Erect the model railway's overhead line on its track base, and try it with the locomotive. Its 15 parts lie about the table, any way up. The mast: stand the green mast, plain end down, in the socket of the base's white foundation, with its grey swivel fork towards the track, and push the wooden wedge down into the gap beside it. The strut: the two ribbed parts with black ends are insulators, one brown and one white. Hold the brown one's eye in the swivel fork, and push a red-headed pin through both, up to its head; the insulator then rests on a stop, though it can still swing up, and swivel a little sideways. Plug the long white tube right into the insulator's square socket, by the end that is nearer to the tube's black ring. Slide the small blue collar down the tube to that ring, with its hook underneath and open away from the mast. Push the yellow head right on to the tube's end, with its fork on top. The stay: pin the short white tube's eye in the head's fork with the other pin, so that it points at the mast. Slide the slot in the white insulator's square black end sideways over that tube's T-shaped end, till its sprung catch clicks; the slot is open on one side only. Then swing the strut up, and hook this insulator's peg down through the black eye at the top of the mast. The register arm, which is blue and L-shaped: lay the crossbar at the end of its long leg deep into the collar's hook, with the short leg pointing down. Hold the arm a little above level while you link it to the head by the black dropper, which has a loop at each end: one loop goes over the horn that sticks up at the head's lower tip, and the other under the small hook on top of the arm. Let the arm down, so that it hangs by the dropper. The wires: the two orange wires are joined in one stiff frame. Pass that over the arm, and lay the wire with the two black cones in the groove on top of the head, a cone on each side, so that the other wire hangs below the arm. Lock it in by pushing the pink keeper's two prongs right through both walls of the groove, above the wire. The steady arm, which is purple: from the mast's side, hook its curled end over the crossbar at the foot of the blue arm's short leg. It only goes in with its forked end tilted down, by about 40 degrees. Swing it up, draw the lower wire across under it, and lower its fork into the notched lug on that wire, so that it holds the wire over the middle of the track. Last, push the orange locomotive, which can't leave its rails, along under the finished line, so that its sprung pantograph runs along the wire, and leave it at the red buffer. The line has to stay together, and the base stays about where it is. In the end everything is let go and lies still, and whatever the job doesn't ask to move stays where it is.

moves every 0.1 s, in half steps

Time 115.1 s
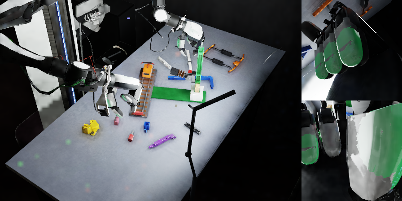C545 R477727468500600501410501455031 L545752585502587450600499504026

L500526496
L493526493500502502500
L495524494
L495520494502502502500
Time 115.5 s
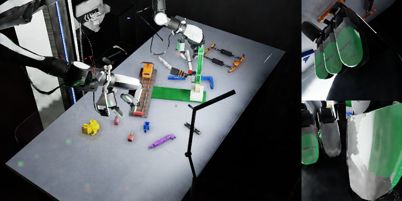C545 R477727468500600501410501455031 L545756585502587451600500503026

L497518494
L497518492
L497514494
L496510496
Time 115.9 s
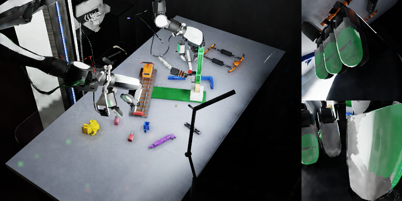C545 R477727468500600501410501455031 L545758584502587451600500503026

L496506498
L496506496
L496506496
L496506496
L496506496
L496506496
L496506496
L496506496
L496506496
L496506496
L496506496
L496506496
L496506498500500502471
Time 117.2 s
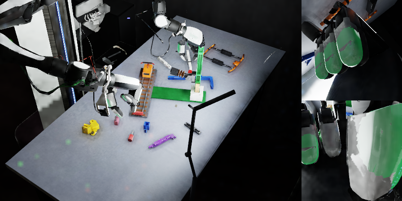C545 R477727468500600501410501455032 L545758584502587451600499503024

L496508496498500502471
L496508496498500502482
L496506500500500502493
L496506500500500502493
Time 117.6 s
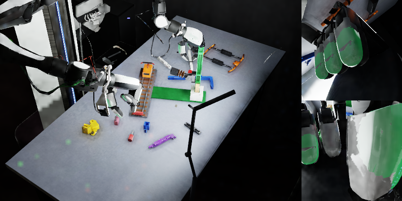C545 R477727468500600501410501455032 L546759584502587451600499503011

L496504500500500502493
L494506501
L494506499
L494504501
L494504501
L494504501
L496504500
L496504500
L496504500
L496502500
L496502500
L496504500
L498502500
hold
L496502500
hold
L498478500
L498454502
L497418490492492503493
L506384481484482500493
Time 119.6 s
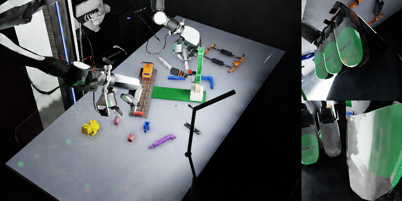C545 R477727468500600501410501455032 L539755582494587451600509504011

L512382477478472500493
L506398477476466505493
L491420473475468511493
L480432468473470513493
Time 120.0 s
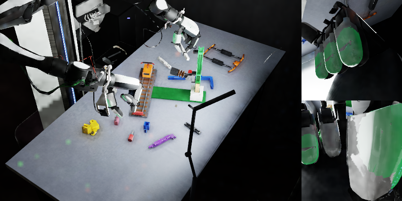C545 R477727468500600501410501455032 L535741576496579439596520519011

L473442469474472517493
L469448469474472519493
L471450471476472519493
L469454471476474521493
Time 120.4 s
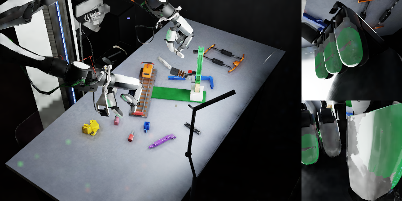C545 R477727468500600501410501455032 L525734567492567426587541527011

L469458469476474523493
L471462471478474522493
L473466471480472522493
L471470471482472524493
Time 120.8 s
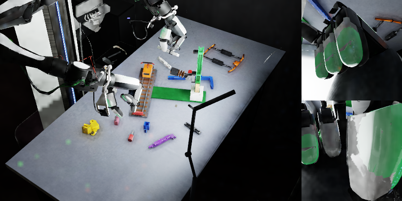C545 R477727468500600501410501455032 L516728559493553416573561532011

L471474473485474526493
L473476473487474526493
L475478471487472526493
L475482471489472525493
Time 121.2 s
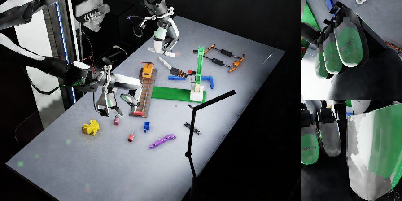C545 R477727468500600501410501455032 L508725552497543410553577535011

L475484471489474527493
L473486471489476527493
L475490471489476527493
L475492471489476527493
